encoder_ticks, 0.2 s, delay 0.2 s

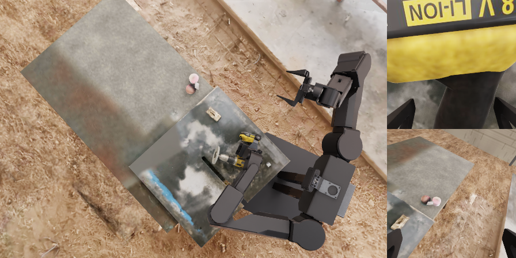R joints -102 74 60 -140 -67 -47 82, 347 -302 442, 94 0 -34, 9 -96 26, 99. L joints 84 -16 -107 116 73 17 -63, 317 -41 57, 13 -24 -96, -99 -6 -12, 77. Camera 544 123 1492, 5 -10 -99, -90 -43 -1
885,2894,2730,451,1284,1515,2976,99,3004,1862,826,3373,2880,2246,1335,77

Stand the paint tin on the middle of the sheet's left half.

896,2880,2749,452,1318,1490,2977,99,3016,1859,840,3384,2893,2246,1323,80
